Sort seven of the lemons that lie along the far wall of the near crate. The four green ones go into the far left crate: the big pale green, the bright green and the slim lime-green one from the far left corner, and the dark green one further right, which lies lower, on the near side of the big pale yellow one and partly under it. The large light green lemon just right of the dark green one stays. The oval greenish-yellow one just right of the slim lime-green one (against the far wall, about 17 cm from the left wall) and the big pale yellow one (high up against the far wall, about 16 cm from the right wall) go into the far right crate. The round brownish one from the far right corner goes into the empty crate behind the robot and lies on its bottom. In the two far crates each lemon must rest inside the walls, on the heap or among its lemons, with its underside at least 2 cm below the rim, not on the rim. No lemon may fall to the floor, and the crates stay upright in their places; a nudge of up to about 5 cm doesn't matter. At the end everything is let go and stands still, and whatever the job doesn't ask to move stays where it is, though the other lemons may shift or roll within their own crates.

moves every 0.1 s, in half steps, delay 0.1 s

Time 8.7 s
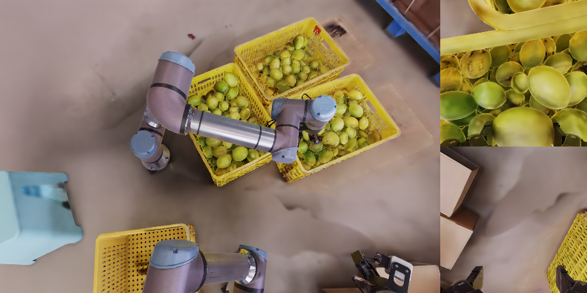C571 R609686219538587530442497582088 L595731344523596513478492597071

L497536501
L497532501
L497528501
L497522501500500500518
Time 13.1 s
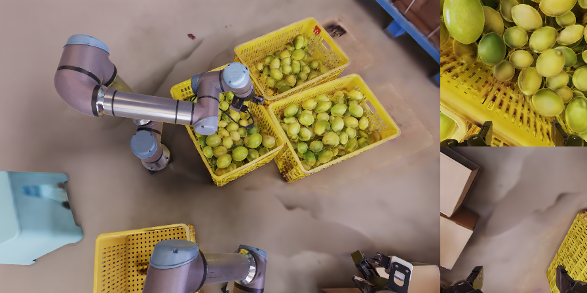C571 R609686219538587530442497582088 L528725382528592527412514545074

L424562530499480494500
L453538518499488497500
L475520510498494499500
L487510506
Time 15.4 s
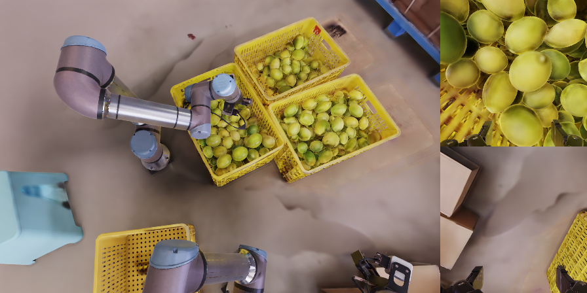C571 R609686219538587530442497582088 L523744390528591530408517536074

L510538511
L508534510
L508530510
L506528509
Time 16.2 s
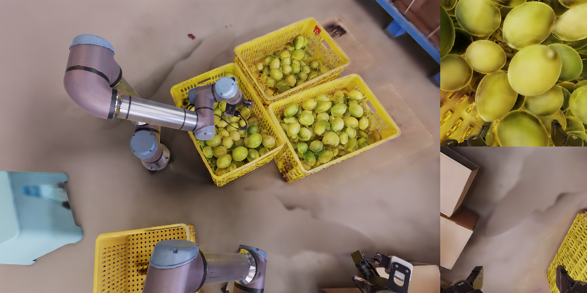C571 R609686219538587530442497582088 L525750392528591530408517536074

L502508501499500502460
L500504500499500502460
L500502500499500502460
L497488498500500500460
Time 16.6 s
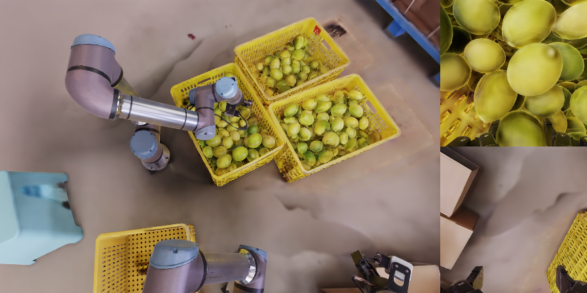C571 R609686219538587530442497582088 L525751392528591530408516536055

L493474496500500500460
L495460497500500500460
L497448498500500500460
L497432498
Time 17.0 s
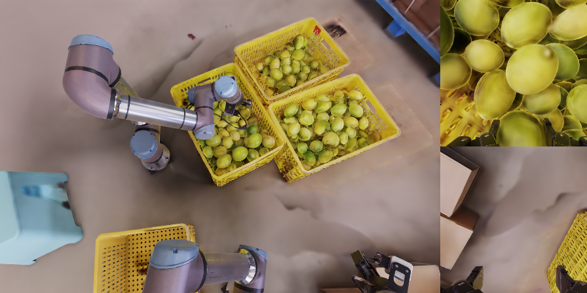C571 R609686219538587530442497582088 L524749392528591530408516536055

L497420498
L493394493
L487372487
L502352482497504501490
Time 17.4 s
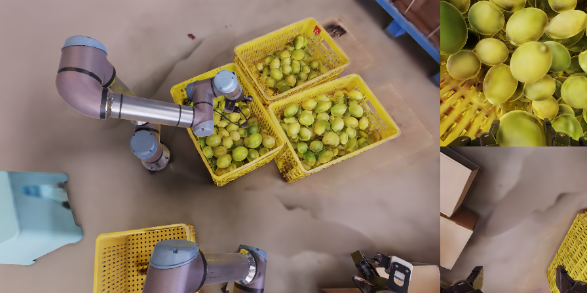C571 R609686219538587530442497582088 L523738392527592530408516536055

L517338480496508502490
L531344481496510502490
L539354482495510504490
L532392487496508502490
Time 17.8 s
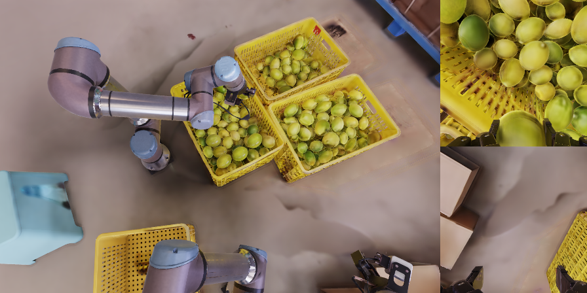C571 R609686219538587530442497582088 L526720390527592527409516538055

L521430492
L512462496
L507480497
L503490499
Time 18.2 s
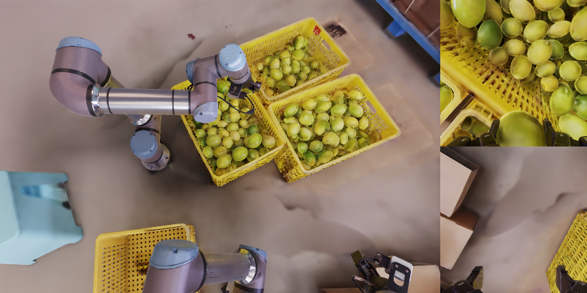C571 R609686219538587530442497582088 L528711388527593526410515540055

L503496499
hold
hold
hold
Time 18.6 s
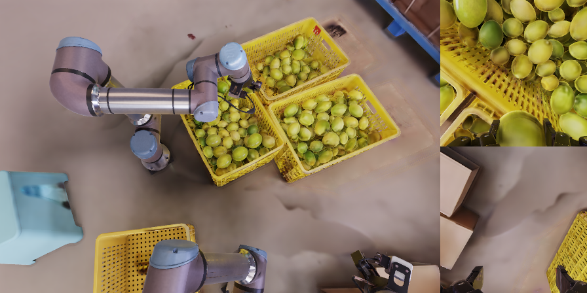C571 R609686219538587530442497582088 L528711388527593526410515540055

hold
L510498499
L541492495
L590484488500502500490
L646480478499504502490
L700482467498506503490
L744492457498508503490
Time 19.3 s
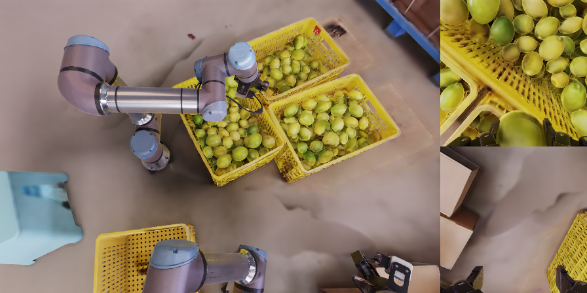C571 R609686219538587530442497582088 L541709387527593525410515541055

L700500463498506503490
L719516456496506502490
L732534447496506502490
L751554438495506504490
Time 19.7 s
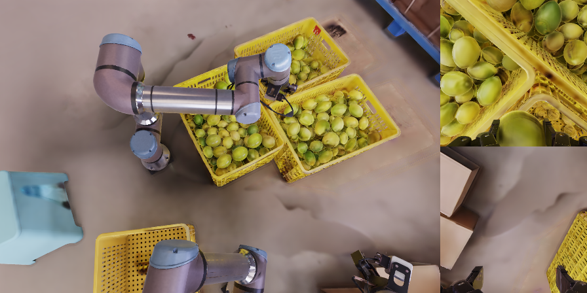C571 R609686219538587530442497582088 L564709383527593524411514543055

L697548449496506502490
L692562446498506503490
L675568447498506503490
L660570449
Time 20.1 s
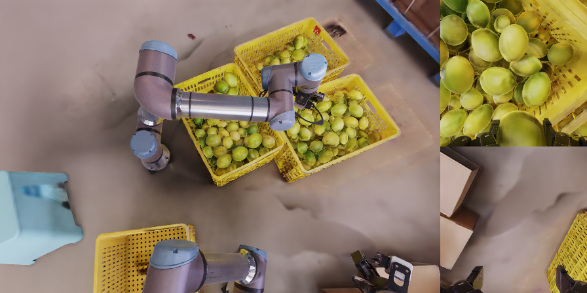C571 R609686219538587530442497582088 L593715376526594521412514546055

L626562457
L585544471
L549528481
L525516490
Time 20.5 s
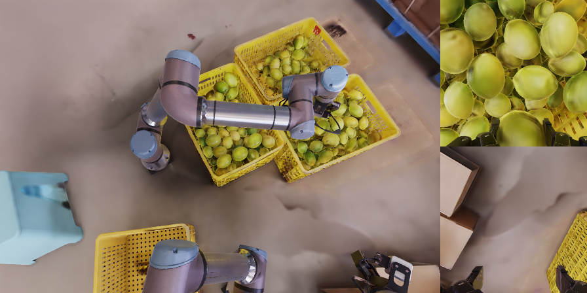C571 R609686219538587530442497582088 L607722371526594521413513547055

L512508496
L505504496
hold
hold
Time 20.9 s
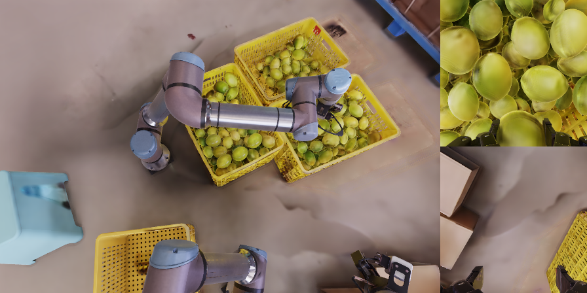C571 R609686219538587530442497582088 L609723370526594521413513547055

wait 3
L499508502
L499518502
L500528500
L500534500
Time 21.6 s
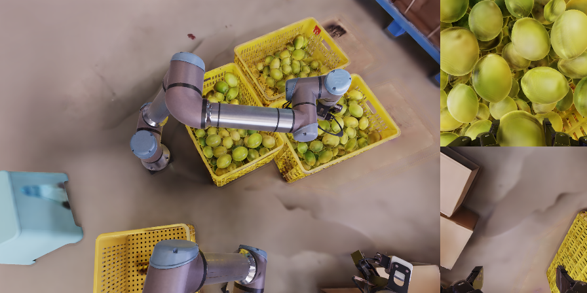C571 R609686219538587530442497582088 L609724370525595520413513547055

L500538500
L501542498498502499490
L501540498
L501538498
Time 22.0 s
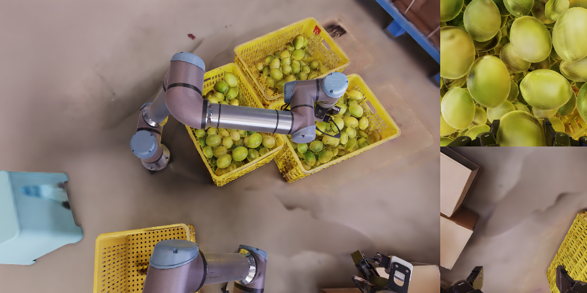C571 R609686219538587530442497582088 L609728370526594520413514547055

L502532501
L501528503
L501522503499500502519
L501516503499500502519
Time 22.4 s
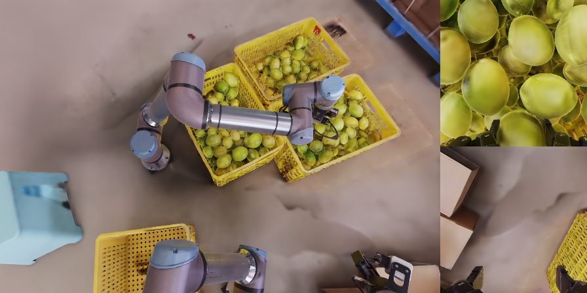C571 R609686219538587530442497582088 L609732370526595520413514547055

L501510503500500500519
L501504503500500500519
L497484501500500500518
L495466497
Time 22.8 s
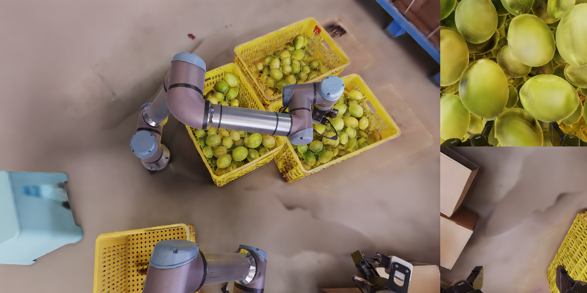C571 R609686219538587530442497582088 L609733370526595519413514547073

L482440498501500503500
L472414496502500504500
L440396509507500511500
L412388520509498520500
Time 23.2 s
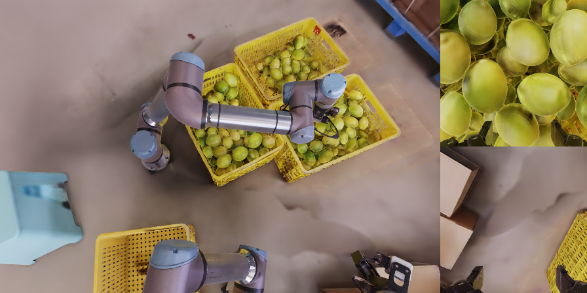C571 R609686219538587530442497582088 L608728370524595519413513547073

L387384533512498526500
L371382539514498530500
L397408532511500524500
L391408535512500526500
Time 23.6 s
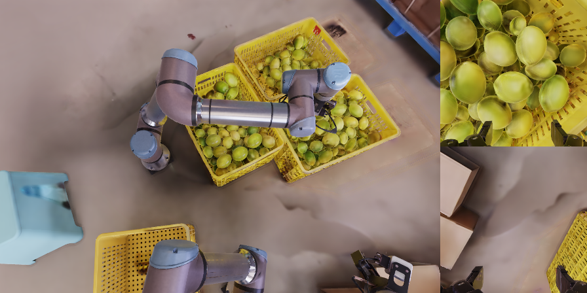C571 R609686219538587530442497582088 L594714373513596524412500547073

L387406537513500527500
L375398542514500530495
L365390545515500533495
L394412537513500525494
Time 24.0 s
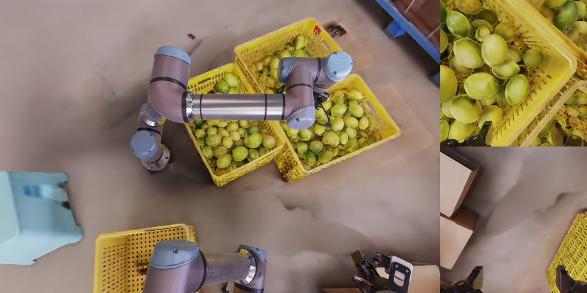C571 R609686219538587530442497582088 L582705377503596529412489547073

L402418533511500524490
L410424531511500521500
L431442523507500516500
L452458517505500510500
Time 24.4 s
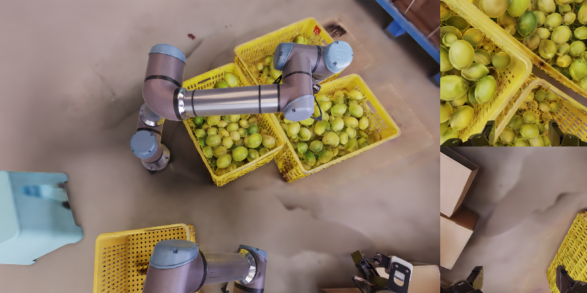C571 R609686219538587530442497582088 L569694381492594534415476546065

L472472511504500505500
L485482505
L491488504
L494490501
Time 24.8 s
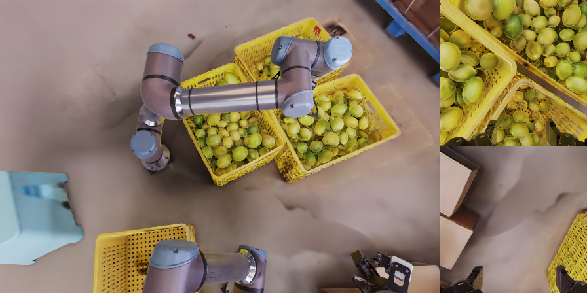C571 R609686219538587530442497582088 L565692382490593535415473546063

L497492501
L500496500
hold
hold
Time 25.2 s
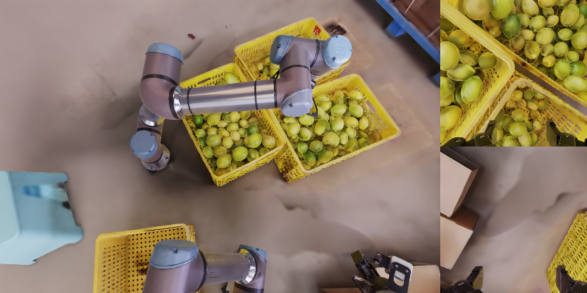C571 R609686219538587530442497582088 L565691383490593536415473546063

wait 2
L496506502
L478516509501500503500
L451532521501500506500
L418550536502500508500
L385570548505498510500
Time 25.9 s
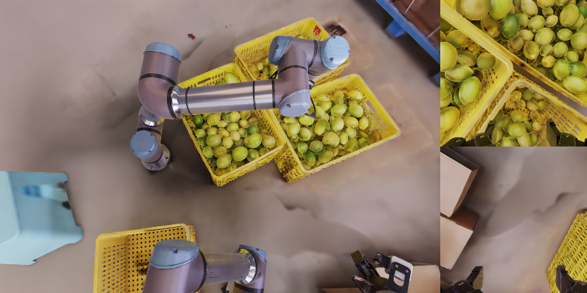C571 R609686219538587530442497582088 L563692383489593536415473546063

L353588557506498513500
L330604561506498513500
L313616560506500513500
L308620557506500513500
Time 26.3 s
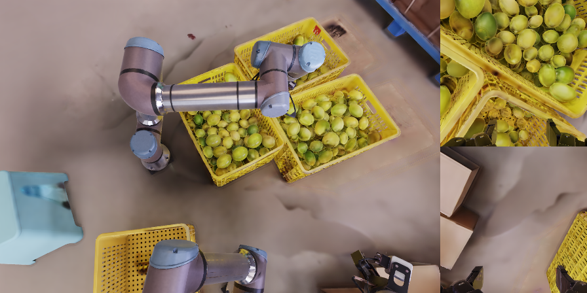C571 R609686219538587530442497582088 L547702390485591538416468544063

L317616550506500513500
L337604542504500512500
L375582530504500509500
L415556519503500507500
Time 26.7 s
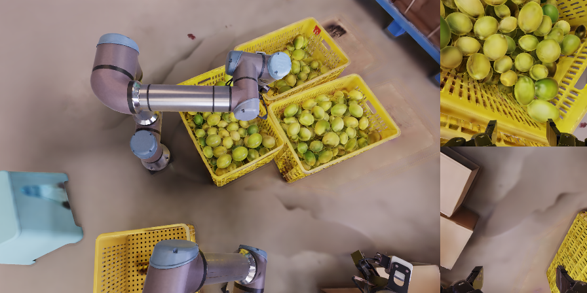C571 R609686219538587530442497582088 L526715396480590540418463543063

L450534511
L472518506
L486510503
L492506502
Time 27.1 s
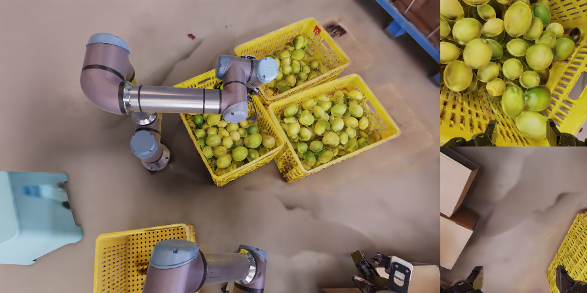C571 R609686219538587530442497582088 L518720397479589541419461543063

L496504502
L496502502
hold
hold
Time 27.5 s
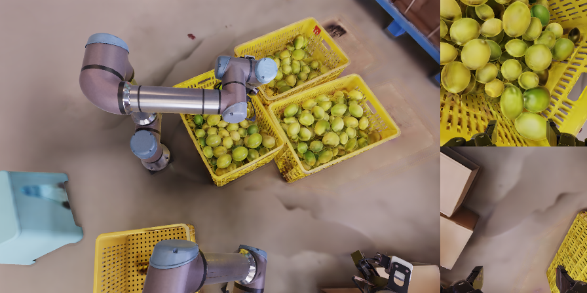C571 R609686219538587530442497582088 L517721398478589541419460543063

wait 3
L499510502500500500505
L500520504500500500505
L497530508500500500505
L496538510500500500505
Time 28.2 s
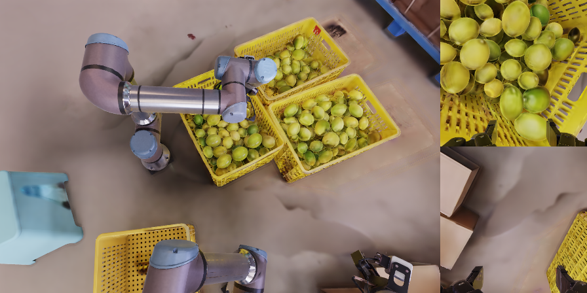C571 R609686219538587530442497582088 L517721398478589541419460543064

L496542510
L496546510
L495546511
L495546511
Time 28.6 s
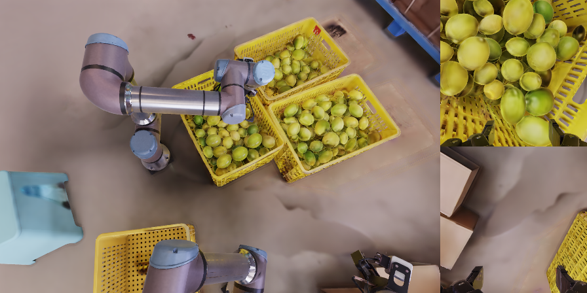C571 R609686219538587530442497582088 L516727399478589541419460543068

L495546511
L494546510
L494546510
L494546510
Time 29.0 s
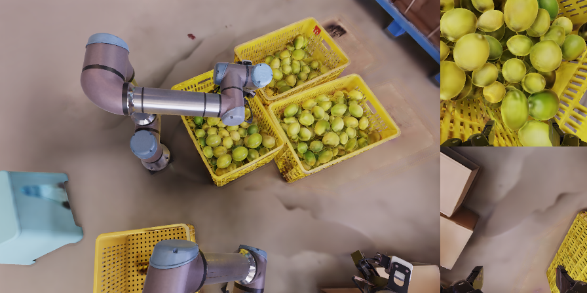C571 R609686219538587530442497582088 L516732401478589541419460543068

L495546511
L495546511497500501500
L495546511
L495546511
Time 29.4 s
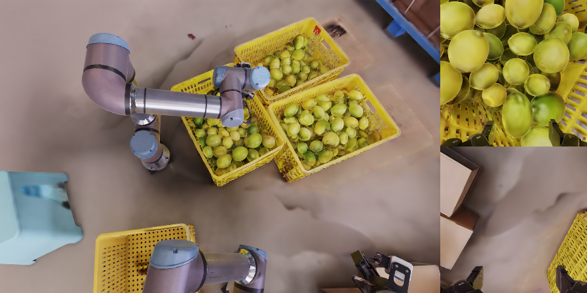C571 R609686219538587530442497582088 L515737402478589541419461543068

L493546512
L491544514
L491542514
L491538514
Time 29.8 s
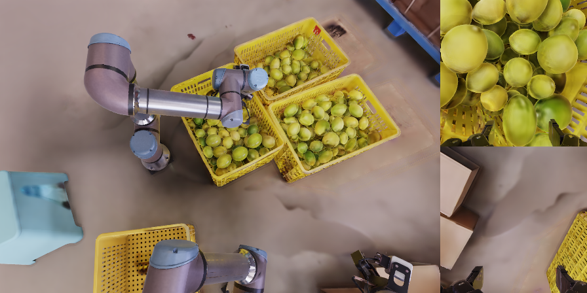C571 R609686219538587530442497582088 L514741403478589540419461544068

L493534512
L494530513
L495528511
L495526511
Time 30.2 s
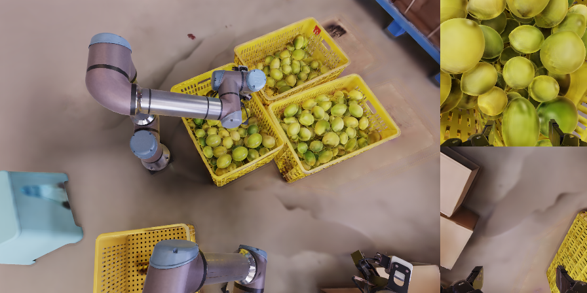C571 R609686219538587530442497582088 L513746405478589540419461544068

L496520507502500501481
L498514503502500501481
L499510502500500500460
L499508502500500500460
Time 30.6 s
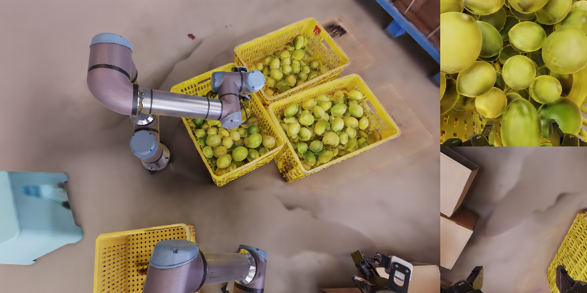C571 R609686219538587530442497582088 L513748406478589540419461543063

L500506500500500500460
L500504500500500500460
L500494496499500502460
L501484491499500502460
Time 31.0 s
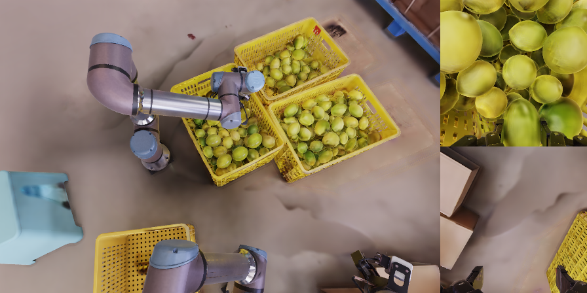C571 R609686219538587530442497582088 L513748406479589540419461543046

L502472485499500502460
L504460479
L507442478
L508428476
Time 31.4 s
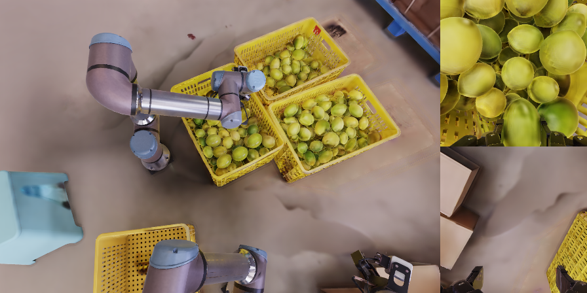C571 R609686219538587530442497582088 L513745405478589540419460544046

L506400480
L505378484
L512356496498498496490
L521344508494496494490
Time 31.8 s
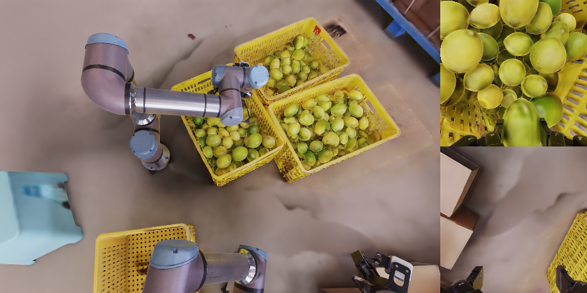C571 R609686219538587530442497582088 L514732403478589540419460544046

L545348530485492486490
L565358550475488480490
L578380561472486477490
L583400564470486476490
